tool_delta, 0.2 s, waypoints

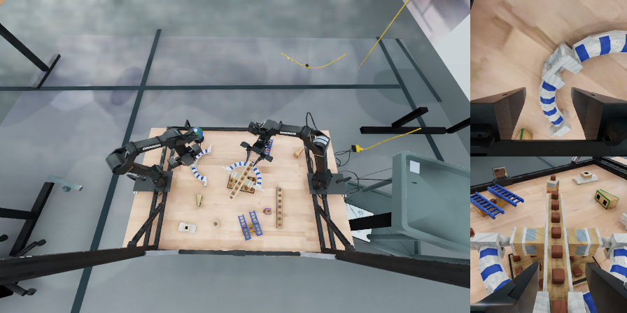R 82 902 367, -46 50 -73, -85 -1 53, 36. L -271 962 402, 9 99 -14, 82 0 57, 52. Camera 1046, 0 91 41, 100 0 0

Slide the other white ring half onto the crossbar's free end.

R488500520501499502499 L476499510500500498499
